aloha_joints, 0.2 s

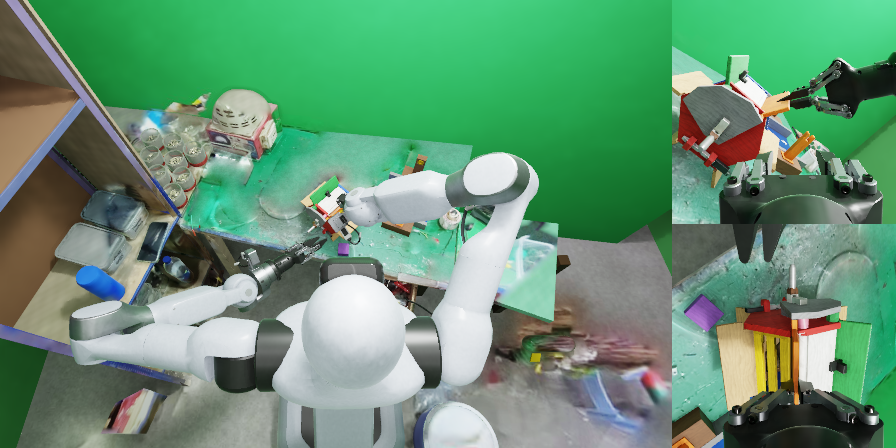R joints 63 73 -107 111 38 -34 -20, 519 -16 176, 53 16 -83, 61 61 51, 6. L joints 25 -15 55 -120 -98 -19 13, 400 59 170, 60 -78 -14, -50 -51 70, 49. Camera -128 30 1247, 48 -2 -88, -2 -100 1
[0.434, -0.260, 0.961, -2.097, -1.712, -0.336, 0.221, 0.54, 1.103, 1.278, -1.870, 1.943, 0.660, -0.597, -0.355, 0.06]

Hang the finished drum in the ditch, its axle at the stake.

[0.434, -0.260, 0.961, -2.097, -1.712, -0.336, 0.221, 0.56, 1.119, 1.272, -1.864, 1.946, 0.662, -0.592, -0.370, 0.00]
